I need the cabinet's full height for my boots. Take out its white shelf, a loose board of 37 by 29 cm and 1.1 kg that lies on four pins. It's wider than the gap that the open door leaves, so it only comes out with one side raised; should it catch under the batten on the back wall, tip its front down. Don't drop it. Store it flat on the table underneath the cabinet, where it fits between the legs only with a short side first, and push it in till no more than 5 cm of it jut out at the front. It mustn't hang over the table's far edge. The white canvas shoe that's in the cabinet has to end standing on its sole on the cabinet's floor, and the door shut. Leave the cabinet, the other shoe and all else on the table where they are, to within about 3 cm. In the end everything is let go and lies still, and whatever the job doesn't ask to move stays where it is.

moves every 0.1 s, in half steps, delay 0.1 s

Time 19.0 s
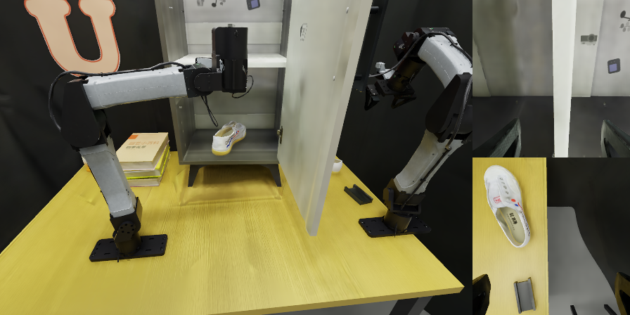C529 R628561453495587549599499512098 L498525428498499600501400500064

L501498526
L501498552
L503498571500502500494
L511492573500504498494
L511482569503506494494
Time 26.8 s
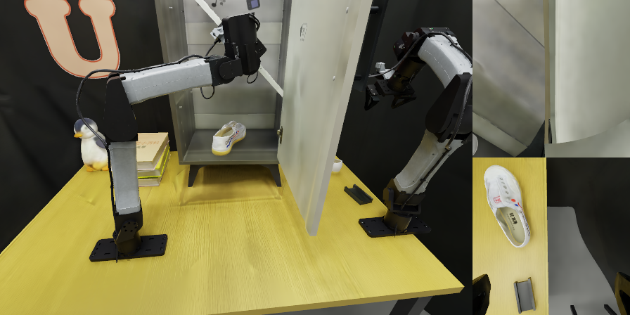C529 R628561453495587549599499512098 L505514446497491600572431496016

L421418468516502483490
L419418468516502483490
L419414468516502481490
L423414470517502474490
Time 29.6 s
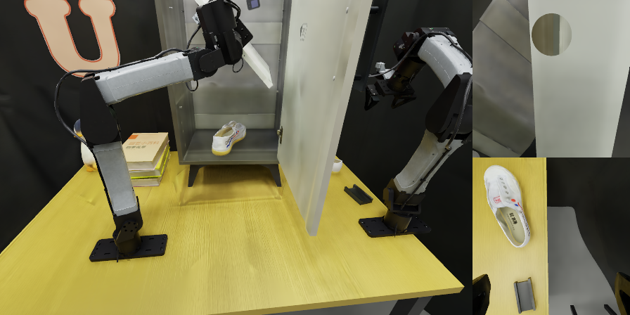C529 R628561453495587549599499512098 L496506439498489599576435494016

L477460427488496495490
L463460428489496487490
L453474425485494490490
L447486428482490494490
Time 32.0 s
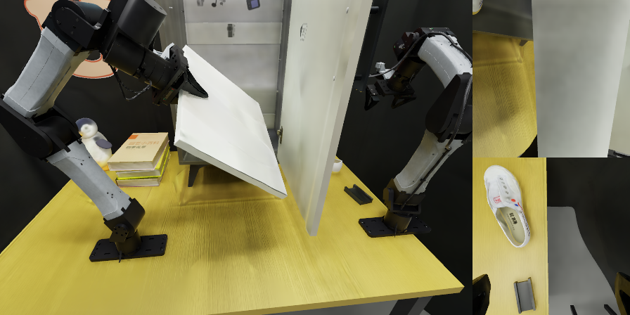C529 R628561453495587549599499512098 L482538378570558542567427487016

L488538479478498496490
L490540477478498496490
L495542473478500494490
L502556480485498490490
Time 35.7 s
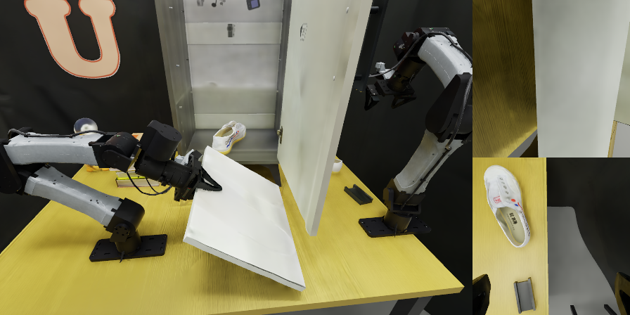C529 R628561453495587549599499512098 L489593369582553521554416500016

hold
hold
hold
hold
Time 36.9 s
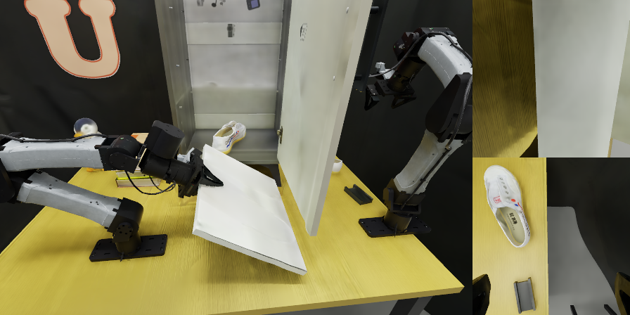C529 R628561453495587549599499512098 L489597378581552527554416503016

L504556484497518506490
L504540478496518502490
L504528482496514500490
L501518486496512500514
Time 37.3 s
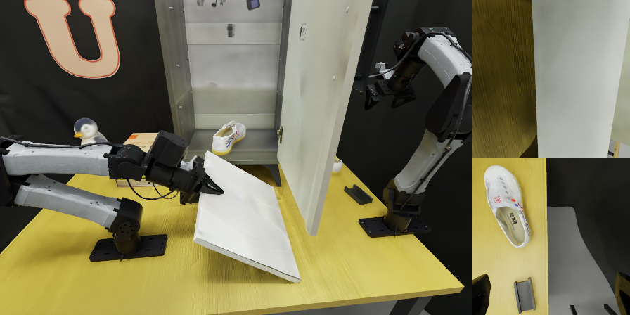C529 R628561453495587549599499512098 L490603378581554523555417501016

L499516488496510502500
L485528486497508508517
L467562487496508522506
L457578486495508528519
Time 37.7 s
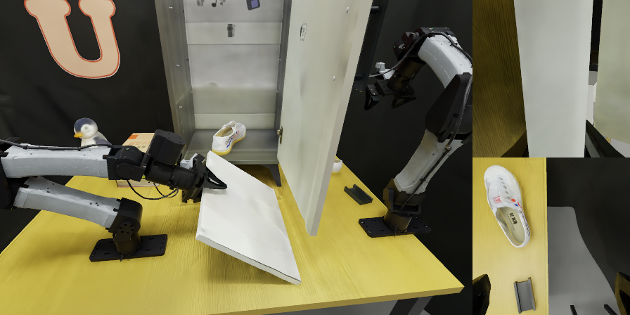C529 R628561453495587549599499512098 L490600378584549523551414500035

L453590485495508530516
L449608485494508536516
L447614485494508536509
L445618485494508538513
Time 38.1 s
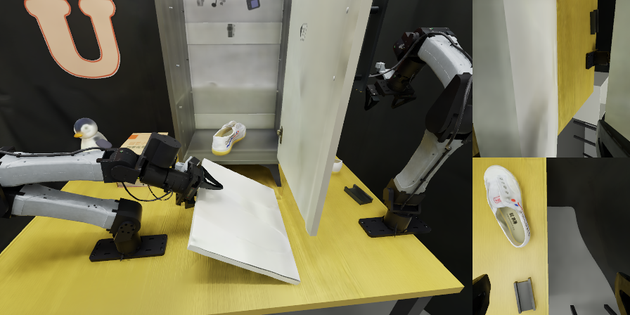C529 R628561453495587549599499512098 L485604378582552524554416500060

L443626484494508540509
L447626483492510541505
L449624483492510539500
L452624481492510539500
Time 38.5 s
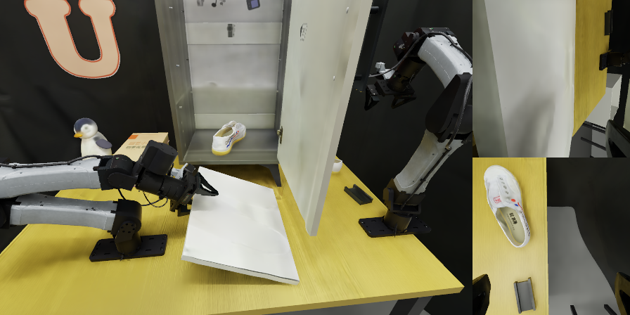C529 R628561453495587549599499512098 L481612378578557524559419500070

L452624481492510539500
L448618481492508539500
L446614481492508539500
L440598480492508537500
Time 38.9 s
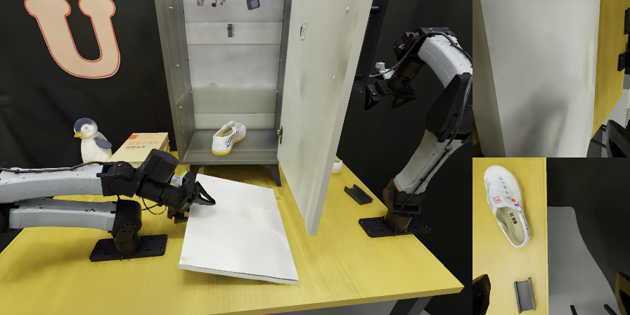C529 R628561453495587549599499512098 L478620378575562524564423500070

L432588479490508537500
L438554480491508535507
L450524477491510531507
L464484476491512527511
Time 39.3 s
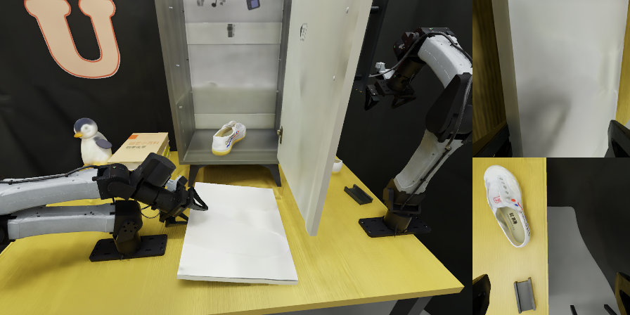C529 R628561453495587549599499512098 L470623379567570525572431501078

L474456479492512523507
L473518445481510546508
L480562416474510560505
L478582421476502560500
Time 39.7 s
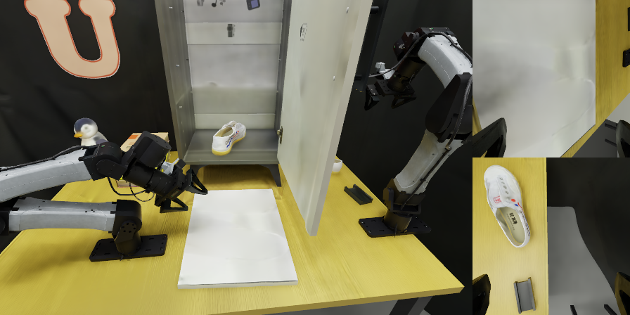C529 R628561453495587549599499512098 L473608372568571517573432492089

L470582437482486563500
L470574437486484565500
L467570445488486561500
L467570447492488560508
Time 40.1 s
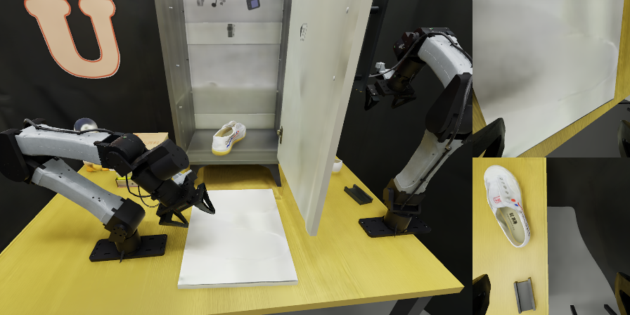C529 R628561453495587549599499512098 L477611359554584510584446497089

L465568442496494562508
L462566454498496558500
L464566458502504557500
L466564453502514557500
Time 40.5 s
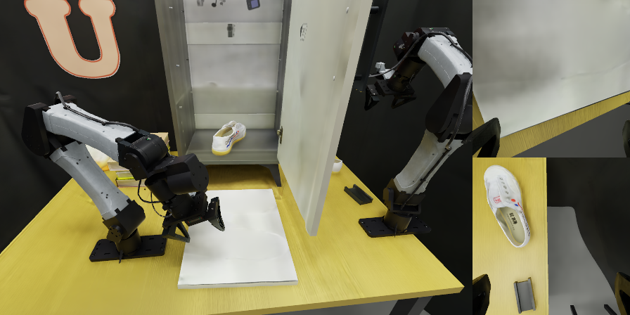C529 R628561453495587549599499512098 L481613349541591507591459499096

L475564447506528557500
L477566451508538557500
L476566455511546553500
L478564458513550554500
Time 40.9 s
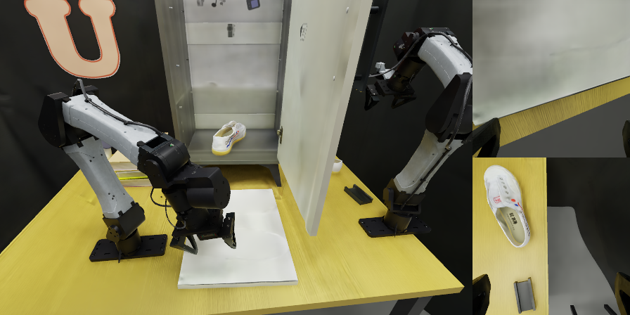C529 R628561453495587549599499512098 L489614339532595503594469485096

L476564457515554552500
L476564459515554554500
L471566463515556554500
L473566463515556554500
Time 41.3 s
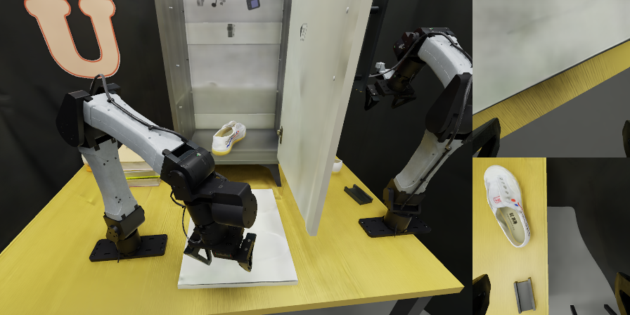C529 R628561453495587549599499512098 L498616329524597500590477462096

L471566465517556554500
L471566465517554552500
L457562484513542548500
L441558502516572544500
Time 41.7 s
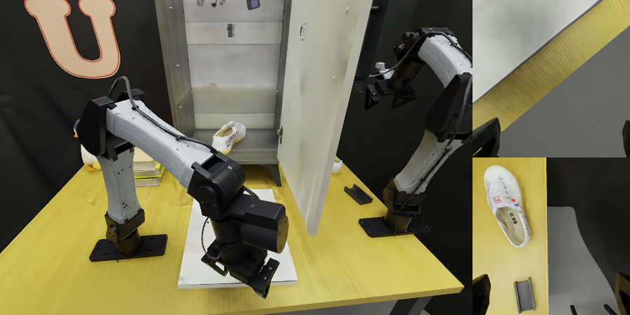C529 R628561453495587549599499512098 L506618321517599499579486441096

L430556515520608540500
L430556517522638538500
L428558519524654539500
L428558521526662541500
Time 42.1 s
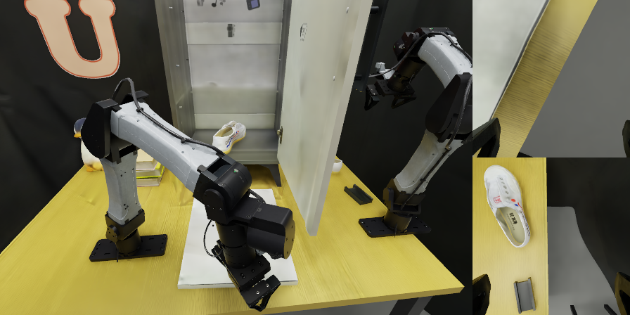C529 R628561453495587549599499512098 L506617321516599498538492408096

L428558521526666539500
L428558519526668539500
L428558519526670539500
L430558519526670539500
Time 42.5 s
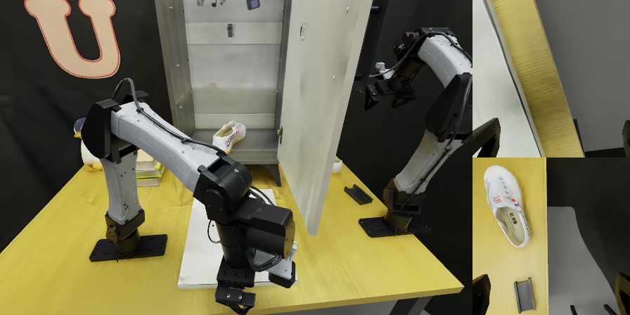C529 R628561453495587549599499512098 L507617321515599498462504408096

L430558521526670539500
L430558521526670539500
L430556521526670539500
L432574521522624538500
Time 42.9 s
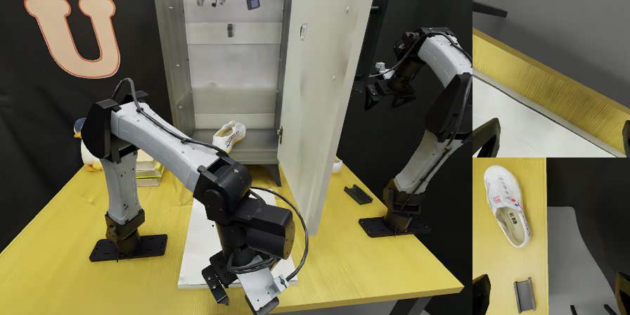C529 R628561453495587549599499512098 L508617320514599498408512464096

L434588522518578540500
L432600521516540540500
L423596529516522542500
L416596532516512544500
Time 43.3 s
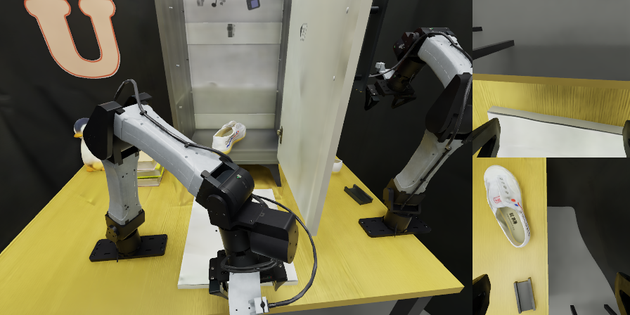C529 R628561453495587549599499512098 L510620319516599498401516493096

L416594532516508544500
L416596532516506544500
L414596534516504544500
L414594534516504544500
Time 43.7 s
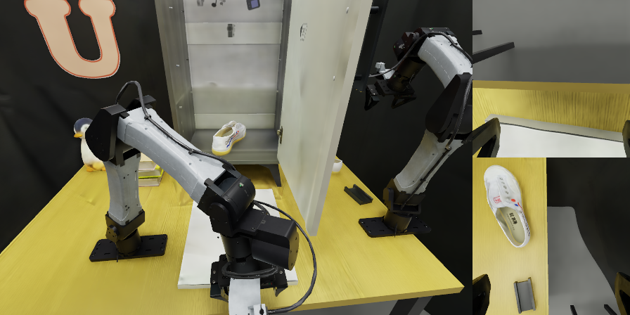C529 R628561453495587549599499512098 L511623318516599497401516495096

L414594536516504544500
L412592536516504544500
L410586535516504544500
L410580535516504544500
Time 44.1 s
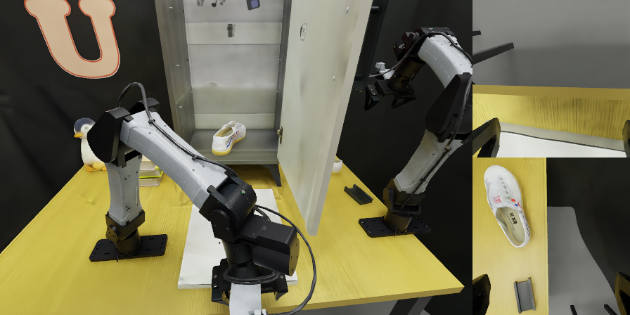C529 R628561453495587549599499512098 L511625318516599498401515496096

L412576536516504544500
L412576536516504544500
L412576534514502542500
L412574534514502542500
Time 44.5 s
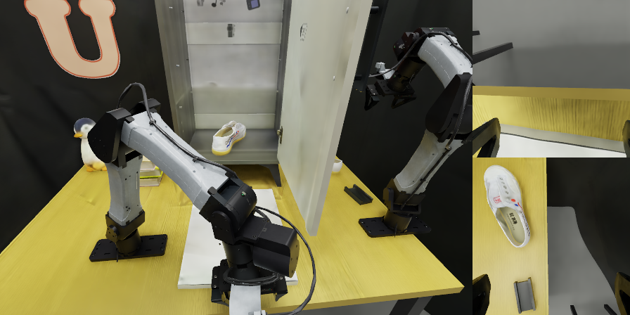C529 R628561453495587549599499512098 L510627319514599499401514496096

L421562530512502537500
L444538519507502527500
L467516507503502514500
L484506502499500508500
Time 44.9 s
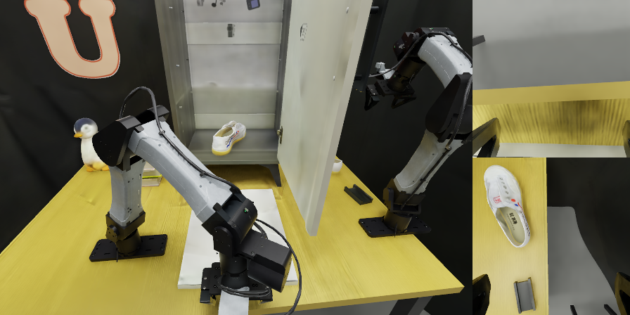C529 R628561453495587549599499512098 L502635322500600504400500497096

L490504503
L494502501
L496500502
hold
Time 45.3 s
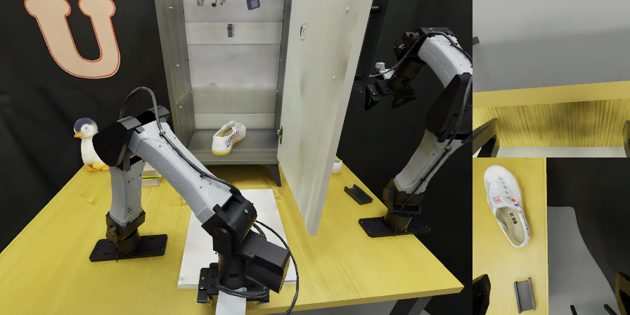C529 R628561453495587549599499512098 L500635322497600503400497497096

hold
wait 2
L504500517
L507500531
L510500545
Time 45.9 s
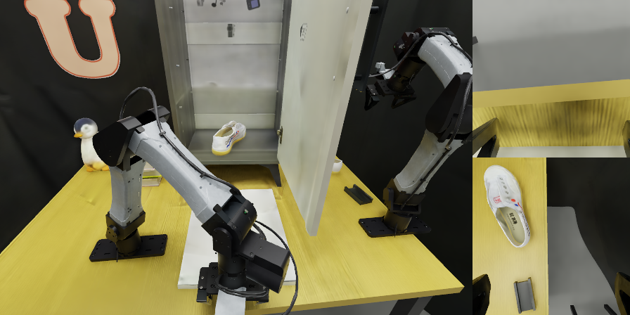C529 R628561453495587549599499512098 L500636324496600504400496497096

L513496548500500496500
L511490555502502496500
L512486561503504494500
L509486577503502492500
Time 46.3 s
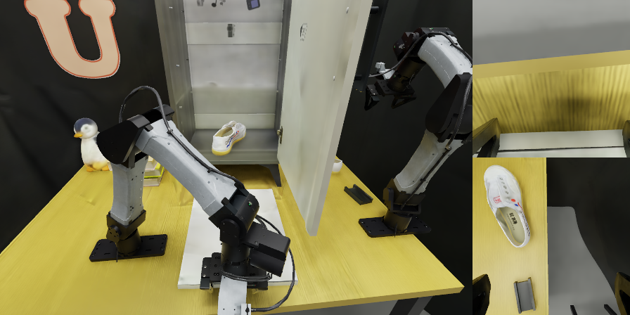C529 R628561453495587549599499512098 L500637331493600503400493497096

L507486595509502491500
L508488583511502491500
L508490587515502493500
L505490595515502493500
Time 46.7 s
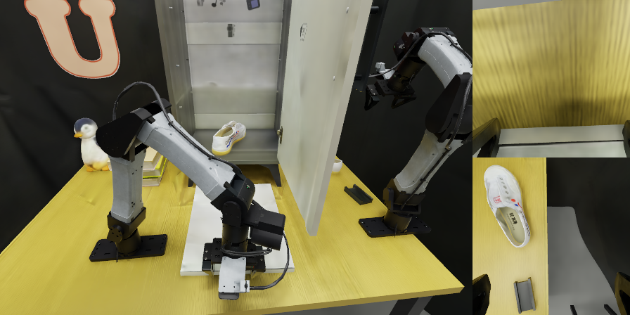C529 R628561453495587549599499512098 L499636341493600501400493497096

L506488585515502491500
L505488593517502492500
L504488599517502492500
L506488587517502492500
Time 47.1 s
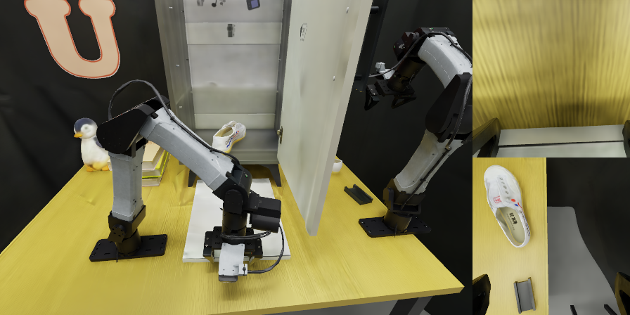C529 R628561453495587549599499512098 L499636351493600502400493497096

L505488595519502492500
L502488601521502494500
L503486589519502494500
L502486599521502494500
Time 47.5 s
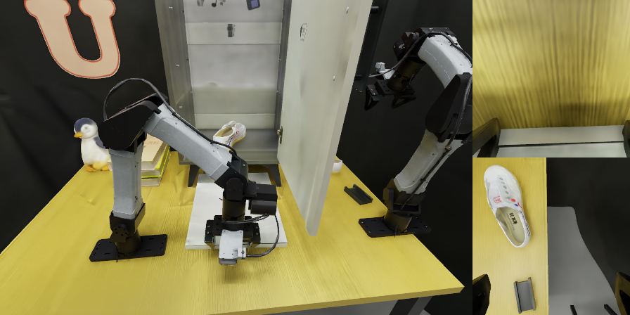C529 R628561453495587549599499512098 L498636362494600504400494497096

L502486603521502494500
L503486591521502492500
L501486597523502494500
L500486602523502494500
